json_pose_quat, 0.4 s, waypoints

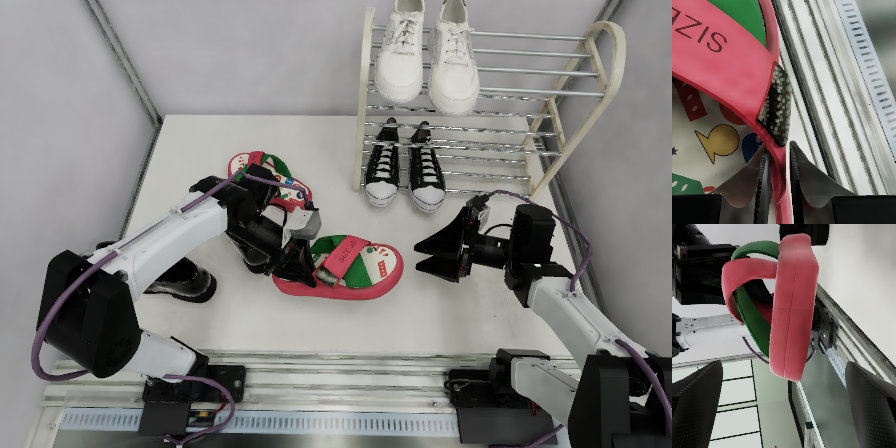R 214 -143 188, 32 93 -20, -3 -20 -98, 73. L 167 67 180, -36 -84 -41, -93 27 26, 8. Camera -119 15 861, 51 1 -86, 2 -100 -1
{"right": {"position": [0.214, -0.143, 0.188], "rotation": [0.622, -0.766, 0.113, -0.117], "gripper": 0.073}, "left": {"position": [0.167, 0.067, 0.180], "rotation": [0.491, 0.559, -0.628, 0.229], "gripper": 0.008}}

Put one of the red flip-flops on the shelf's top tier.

{"right": {"position": [0.214, -0.144, 0.187], "rotation": [0.620, -0.767, 0.115, -0.122], "gripper": 0.072}, "left": {"position": [0.166, 0.067, 0.182], "rotation": [0.486, 0.560, -0.630, 0.230], "gripper": 0.000}}
